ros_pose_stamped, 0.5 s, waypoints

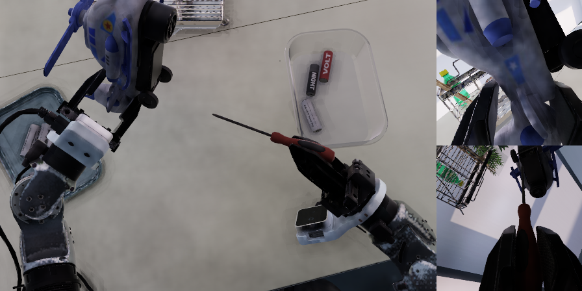R 261 -87 134, 72 63 29, -62 40 68, 18. L 382 95 147, 66 -74 16, -62 -65 -45, 40. Camera 87 50 700, 33 -7 -94, -22 -98 0
right_pose: {position: {x: 0.2615, y: -0.0868, z: 0.1339}, orientation: {x: 0.023, y: 0.594, z: 0.549, w: 0.588}}
right_gripper: {position: 0.0178}
left_pose: {position: {x: 0.3823, y: 0.0950, z: 0.1470}, orientation: {x: 0.514, y: -0.396, z: 0.748, w: 0.142}}
left_gripper: {position: 0.0402}

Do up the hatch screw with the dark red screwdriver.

right_pose: {position: {x: 0.2851, y: -0.0635, z: 0.1462}, orientation: {x: -0.128, y: 0.545, z: 0.490, w: 0.668}}
right_gripper: {position: 0.0000}
left_pose: {position: {x: 0.3822, y: 0.0949, z: 0.1473}, orientation: {x: 0.514, y: -0.396, z: 0.748, w: 0.142}}
left_gripper: {position: 0.0000}
